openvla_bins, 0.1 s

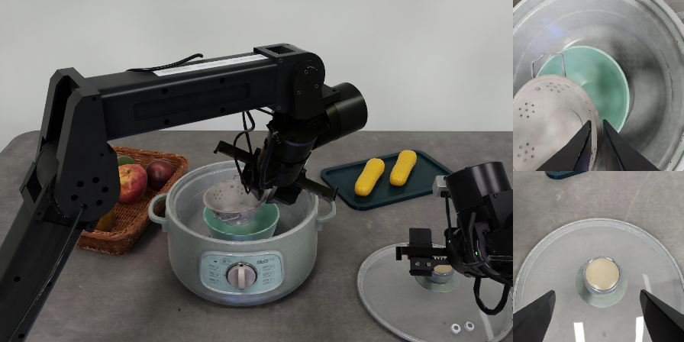R 268 123 729, 5 24 97, 100 3 -6, 65. L 12 38 764, -18 48 86, 91 41 -4, 6. Camera 581, 0 -86 -50

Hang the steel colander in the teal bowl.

128 128 128 128 128 128 193 128 131 135 128 127 129 0
